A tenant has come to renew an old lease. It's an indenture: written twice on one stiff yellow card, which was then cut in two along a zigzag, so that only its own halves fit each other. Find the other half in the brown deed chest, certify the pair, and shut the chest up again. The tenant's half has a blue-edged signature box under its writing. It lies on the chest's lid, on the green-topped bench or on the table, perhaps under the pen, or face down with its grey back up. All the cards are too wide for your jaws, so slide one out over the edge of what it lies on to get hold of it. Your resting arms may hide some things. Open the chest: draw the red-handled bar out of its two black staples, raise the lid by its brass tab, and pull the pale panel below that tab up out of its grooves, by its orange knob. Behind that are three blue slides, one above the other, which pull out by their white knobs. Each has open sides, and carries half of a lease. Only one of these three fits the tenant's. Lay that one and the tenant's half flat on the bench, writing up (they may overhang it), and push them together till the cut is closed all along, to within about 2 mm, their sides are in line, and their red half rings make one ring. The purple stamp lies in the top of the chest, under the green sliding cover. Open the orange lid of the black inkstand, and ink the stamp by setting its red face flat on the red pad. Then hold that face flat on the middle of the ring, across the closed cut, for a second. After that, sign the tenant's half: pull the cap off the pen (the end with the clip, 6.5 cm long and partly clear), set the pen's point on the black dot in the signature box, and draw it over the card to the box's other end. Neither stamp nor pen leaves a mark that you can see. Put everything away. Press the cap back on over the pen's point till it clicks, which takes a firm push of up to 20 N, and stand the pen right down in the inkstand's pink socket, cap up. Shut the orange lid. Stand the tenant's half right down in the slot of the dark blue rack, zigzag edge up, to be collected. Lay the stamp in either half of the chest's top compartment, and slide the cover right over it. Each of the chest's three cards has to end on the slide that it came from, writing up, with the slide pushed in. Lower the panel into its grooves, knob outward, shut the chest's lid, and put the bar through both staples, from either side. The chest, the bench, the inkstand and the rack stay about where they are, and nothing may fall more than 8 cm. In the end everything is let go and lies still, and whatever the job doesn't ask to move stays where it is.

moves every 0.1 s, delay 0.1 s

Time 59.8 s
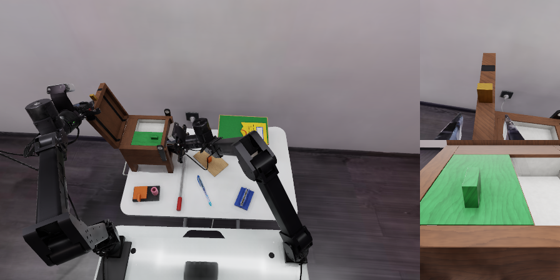C555 R448719394403524504504500600022 L396656396510534593598480497034

R521491500502499502500
R520493501501500500500
R517495500500501499500
R510496499
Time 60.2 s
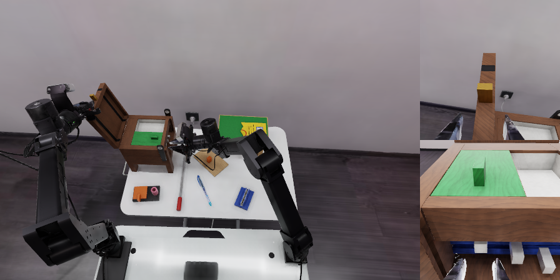C555 R455718394403524504504500600022 L396656396510534593598480497034

R504496498
R501497498
R501497498
R500496498
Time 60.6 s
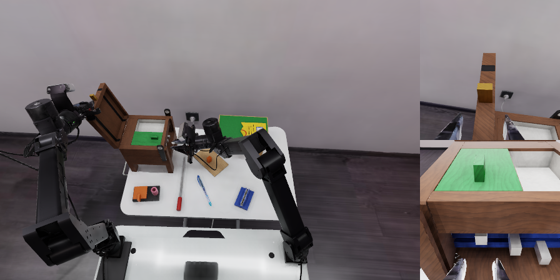C555 R457718393403525505505500600022 L396656396510534593598480497034

R500496498
R500497499
hold
hold
